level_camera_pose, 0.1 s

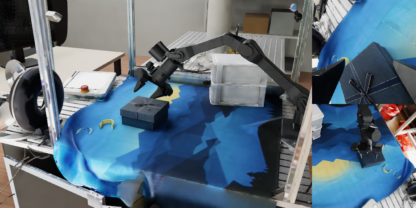R -53 504 1241, -66 75 6, 70 58 42, 86. Camera 600, 0 40 91, 100 0 0
R487626560434575506570558542086

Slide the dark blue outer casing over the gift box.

R487625561434575507570558542086
